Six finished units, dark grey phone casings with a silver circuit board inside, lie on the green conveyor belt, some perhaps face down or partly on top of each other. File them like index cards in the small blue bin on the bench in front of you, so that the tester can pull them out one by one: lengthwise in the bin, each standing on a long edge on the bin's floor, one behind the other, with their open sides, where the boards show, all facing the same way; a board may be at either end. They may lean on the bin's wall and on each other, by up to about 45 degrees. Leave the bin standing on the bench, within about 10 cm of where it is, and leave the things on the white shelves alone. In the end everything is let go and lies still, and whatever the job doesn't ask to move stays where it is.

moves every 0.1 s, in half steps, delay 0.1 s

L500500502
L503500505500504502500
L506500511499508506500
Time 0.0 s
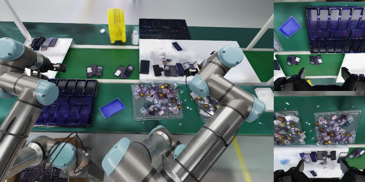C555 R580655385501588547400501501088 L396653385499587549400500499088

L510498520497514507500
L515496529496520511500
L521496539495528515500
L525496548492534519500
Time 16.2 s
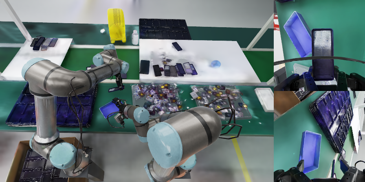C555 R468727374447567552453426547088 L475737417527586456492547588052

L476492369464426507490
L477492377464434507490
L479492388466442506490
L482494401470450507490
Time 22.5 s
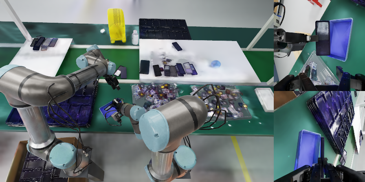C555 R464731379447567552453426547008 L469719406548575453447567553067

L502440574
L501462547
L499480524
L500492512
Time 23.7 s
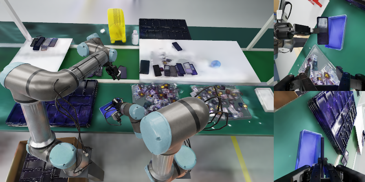C555 R463732379450571550450429550008 L470710417547575453447567553067

R505500497464496454492
R505500495462496454492
R505498495462496452492
R505498493460496452492
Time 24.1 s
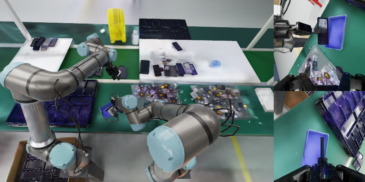C555 R464732379463585537438447558008 L470710417547575453447567553067

R505498493460494452492
R505498493460494452492
R505498495478456455492
R505498497494416458492
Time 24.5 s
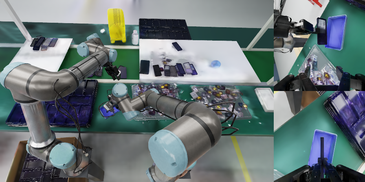C555 R464732379480596522428471563008 L470710417547575453447567553067

R503498496507378465492
R502500498514354468492
R500500498518340471492
R500502500520334471492
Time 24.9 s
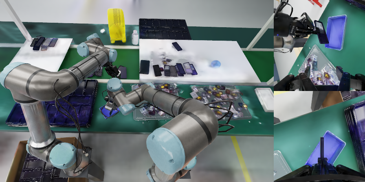C555 R465732378488598515405484526008 L470710417547575453447567553067

R500502500519332473492
R500502500519330473492
R500502500519328473492
R500500500519328473492
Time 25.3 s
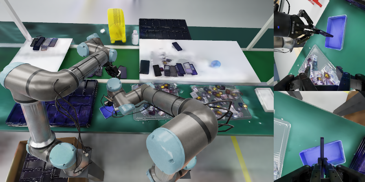C555 R465732378488598515410496457008 L470710417547575453447567553067

R500500500519326473492
R500500500521324474492
R500500500521324474492
R500500500522322472492
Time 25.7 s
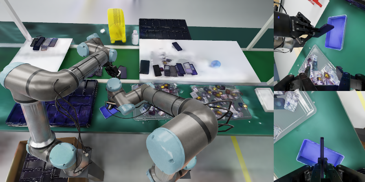C555 R465732378488598515458509409008 L470710417547575453447567553067

R500500500519332473492
R500500500519344475492
R500500500516372481492
R500500500511400484492
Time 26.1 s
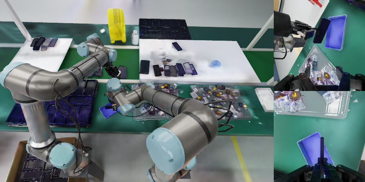C555 R464732378488598515526518405008 L470710417547575453447567553067

R500500500508434489492
R500500498505460493492
R500500498503480496492
R500500498500490498492
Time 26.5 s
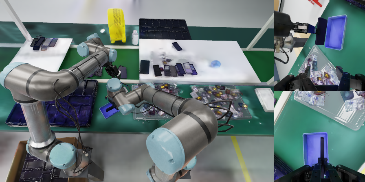C555 R464732378489598515556519420008 L470710417547575453447567553067

hold
hold
hold
hold
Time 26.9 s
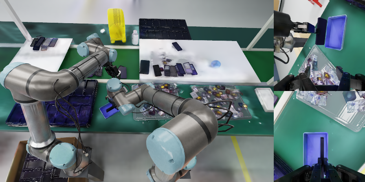C555 R464732378489598515559519422008 L470710417547575453447567553067

hold
hold
R500506498509500508492
R499512494518500514492
R500518488527500519492
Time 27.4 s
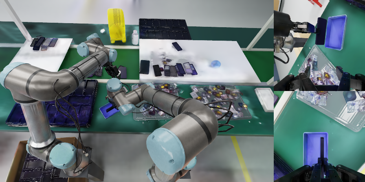C555 R464732378488598516559520422008 L470710417547575453447567553067

R501522484532500524492
R501530486527500519492
R500536488518500514492
R502542492511500508492
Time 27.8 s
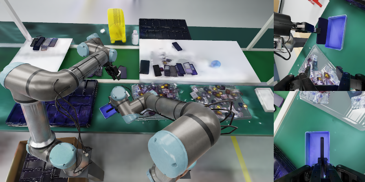C555 R464735377480594527557534425008 L470710417547575453447567553067

R501548494
R501540496
R500542498
R500544498
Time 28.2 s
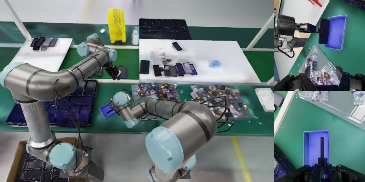C555 R464739376477593530556538426008 L470710417547575453447567553067

R500546498
R500542498
R500536498
R500530498
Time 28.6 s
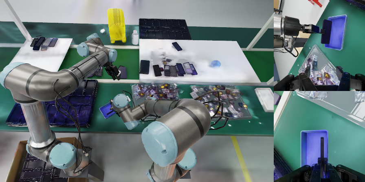C555 R464744377477593530556538426008 L470710417547575453447567553067

R502524498
R502518498
R502514498
R502510498500500500514
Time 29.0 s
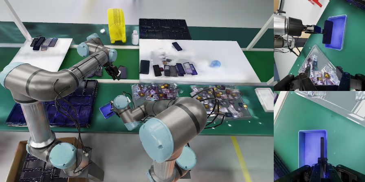C555 R464747376477593530556538426008 L470710417548575453447567553067

R500508498500500500506
R500506498500500500506
R500506498500500498506
R505500493
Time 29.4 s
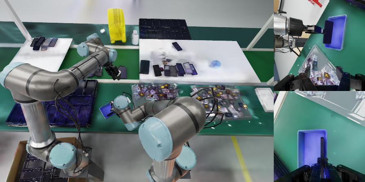C555 R464747376477592530556538426015 L470710417548575453447567553067

R509496487498500498495
R514480482
R517466477
R508450489510496510500
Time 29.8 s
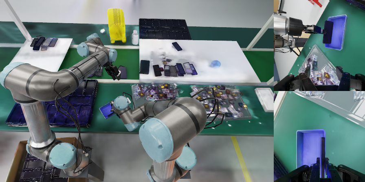C555 R465747375478593530556537426014 L470710417548575453447567553067

R499438504519492518500
R491432517530488526513
R485428526535486531513
R483430527538484534513
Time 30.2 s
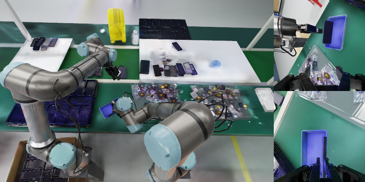C555 R465741375471589535556545430014 L470710417548575453447567553067

R482434529540484534513
R483438527540484536507
R485444524542484535500
R491458517532486526500
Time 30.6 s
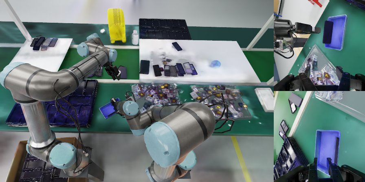C555 R463733378457577546552563443027 L470710417548575453447567553067

R494472511521490518500
R497482506512494510500
R499490504505498505500
R500496502
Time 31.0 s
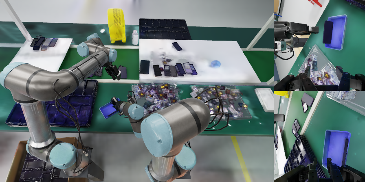C555 R462729380448568552548574452027 L470710417548575453447567553067

hold
hold
hold
L501504506
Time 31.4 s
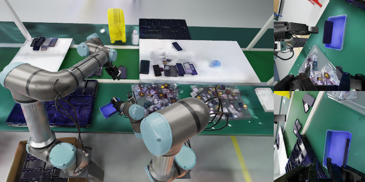C555 R462729380447567552548574453027 L470710417548575453447567553067

L500516522500496510500
L499536547502492521500
L501558580503484535500
L501580612507476548500
L503600643511468561500
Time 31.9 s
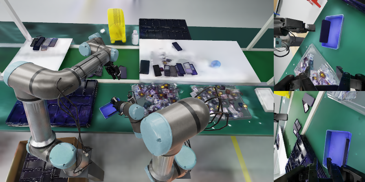C555 R462729380447567552547574453027 L470714422543578455441562551067

L504614670517458569500
L506624693523450574500
L509626707531442573500
L511624716537436570500
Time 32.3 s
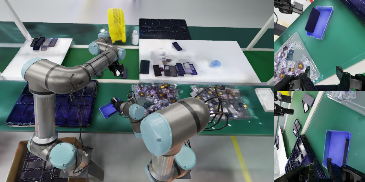C555 R462729380447567552548574452027 L470727441526590465419540543067

L516618715542432565500
L517608707544432557500
L518594691545434549500
L519578667543440541500
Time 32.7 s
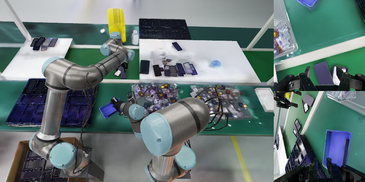C555 R462729380447567552548574453027 L471741466505599485403509523067

L517562636539450532500
L514544598528462522500
L510528563520476514500
L505516538511486506500
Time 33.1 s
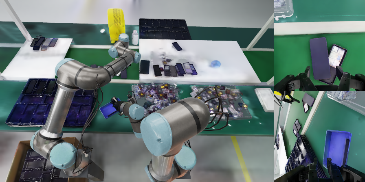C555 R462729380447567552547574453027 L473749483492600501400492501067

L503508519506492503500
L502504511
L501502504
hold
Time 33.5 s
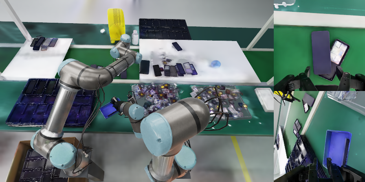C555 R462729380447567552548574453027 L474751487490599504401490496067

hold
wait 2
L498506500500496500500
L496514501502490498500
L496524501502490498500
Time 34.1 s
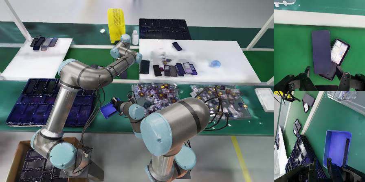C555 R462729380447567552547574453027 L474751487490599504401490495067

L496532499502492498500
L496534499
L496534499
L496528499
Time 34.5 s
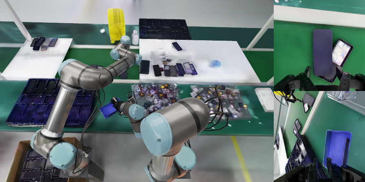C555 R462729380447567552547574453027 L474754487490599505401491492067

L496522499
L498516500
L498510500
L498508500
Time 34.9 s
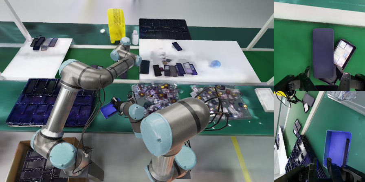C555 R462729380447567552547574453027 L473757487490599505401491491067

L498506500
L498504498498500500468
L498502498498500500468
L498502498498500500468
